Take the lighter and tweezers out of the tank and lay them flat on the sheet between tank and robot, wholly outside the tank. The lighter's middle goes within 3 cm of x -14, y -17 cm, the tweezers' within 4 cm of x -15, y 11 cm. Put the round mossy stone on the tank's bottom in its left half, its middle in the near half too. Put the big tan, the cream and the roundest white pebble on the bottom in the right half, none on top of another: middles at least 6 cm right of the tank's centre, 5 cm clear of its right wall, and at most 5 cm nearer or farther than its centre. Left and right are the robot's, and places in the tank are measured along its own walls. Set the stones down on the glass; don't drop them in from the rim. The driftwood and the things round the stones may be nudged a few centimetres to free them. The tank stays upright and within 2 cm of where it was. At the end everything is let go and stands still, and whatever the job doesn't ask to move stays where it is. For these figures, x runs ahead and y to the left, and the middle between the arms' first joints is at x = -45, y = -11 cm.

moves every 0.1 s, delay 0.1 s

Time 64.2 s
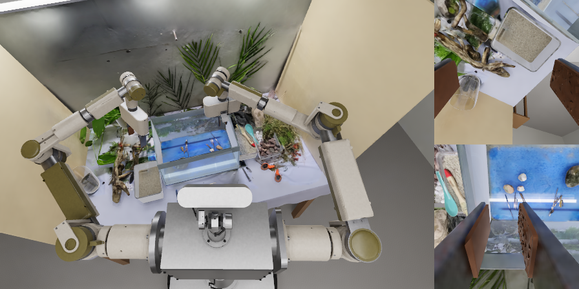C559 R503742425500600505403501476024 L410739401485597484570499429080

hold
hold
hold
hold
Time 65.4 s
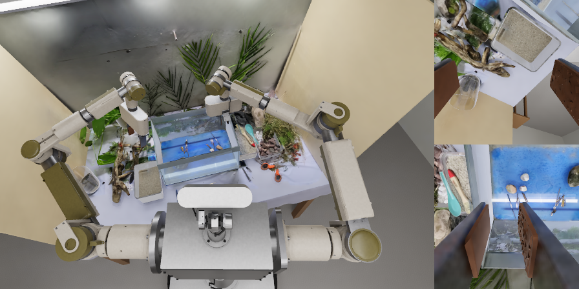C559 R503742425500600505403501476024 L410739401485597484570499429080

done
